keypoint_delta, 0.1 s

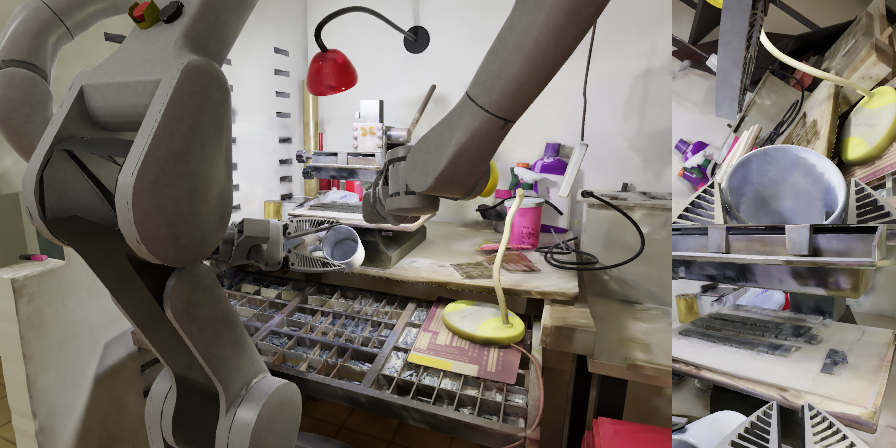R 94 169 885, -1 32 95, 100 2 1, 14. L -1 236 888, 97 9 23, 5 84 -53, 83. Camera 320, 0 21 98, 100 1 0

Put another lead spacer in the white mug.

R545509535487484503496483506 L500500500498466522502534479
